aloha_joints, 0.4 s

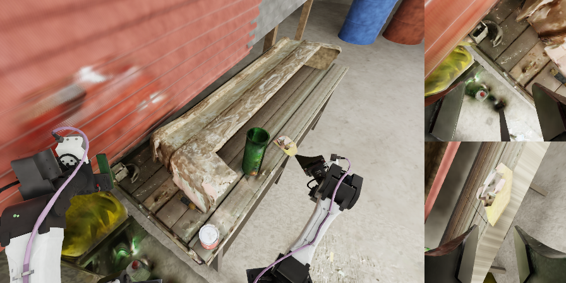R joints -44 147 69 77 -51 56, 469 -497 16, 99 12 -2, 5 -54 -84, 46. L joints 15 58 74 -51 13 9, 275 291 309, 84 0 -55, 0 -100 -1, 87. Camera -72 -33 823, 65 -5 -76, -9 -100 -2
[0.268, 1.008, 1.296, -0.884, 0.220, 0.156, 1.00, -0.773, 2.562, 1.204, 1.337, -0.891, 0.981, 0.52]

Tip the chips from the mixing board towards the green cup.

[0.268, 1.008, 1.296, -0.884, 0.220, 0.156, 1.00, -0.761, 2.680, 1.343, 1.312, -0.907, 1.450, 0.44]
